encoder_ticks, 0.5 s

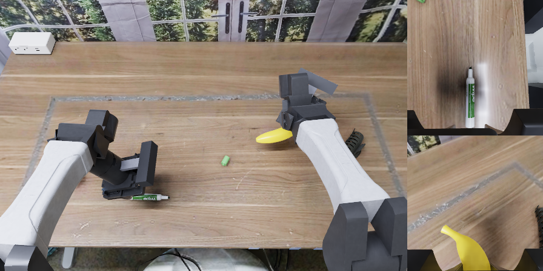R joints 4 135 116 -32 29 31, 577 -270 83, 58 -44 -68, -61 -79 0, 33. L joints -6 122 103 -70 24 87, 407 178 72, -3 -40 -91, -100 6 1, 42. Camera 151 -4 765, 50 -1 -87, -4 -100 -1
2095,3580,3365,1680,2378,2403,33,1979,3439,3215,1254,2319,3041,42

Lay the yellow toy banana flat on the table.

2185,3446,3199,1751,2299,2318,0,1979,3439,3215,1254,2319,3041,42
